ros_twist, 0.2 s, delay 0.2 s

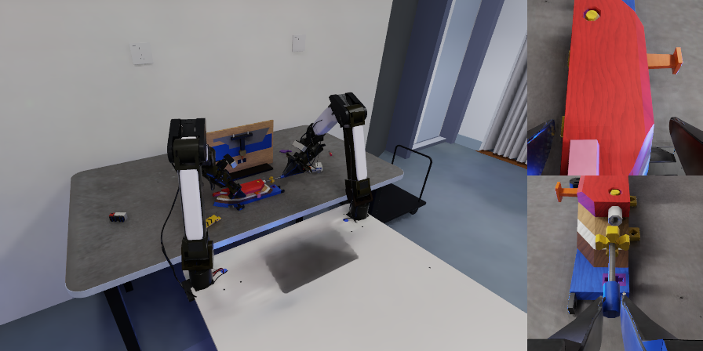R 310 -183 59, 0 86 -51, 100 -1 -2, 10. L 301 37 54, -1 -70 -71, -100 2 -1, 76. Camera -577 430 666, 75 -43 -49, -50 -87 0

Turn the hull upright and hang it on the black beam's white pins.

right_twist: {linear: {x: 0.000, y: 0.000, z: 0.000}, angular: {x: 0.00, y: 0.00, z: 0.00}}
right_gripper: {position: 0.000}
left_twist: {linear: {x: -0.002, y: -0.017, z: -0.017}, angular: {x: 0.00, y: 0.00, z: 0.00}}
left_gripper: {position: 0.076}
